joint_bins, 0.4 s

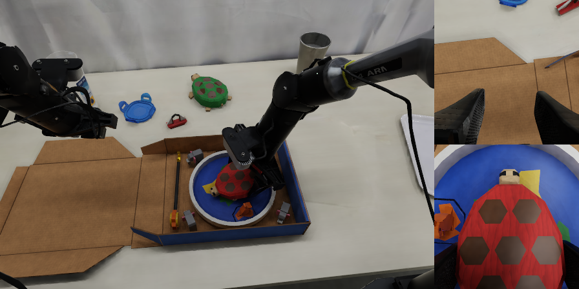R joints 31 114 -62 32 42 -102, 260 -38 47, -13 36 -92, 94 34 0, 81. L joints -4 82 -47 -6 35 8, 317 259 164, 40 -6 -92, -17 -99 -1, 44. Camera -49 37 548, 63 -4 -78, -9 -100 -2

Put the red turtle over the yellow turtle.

120 134 133 153 127 98 201 128 128 128 128 128 128 114
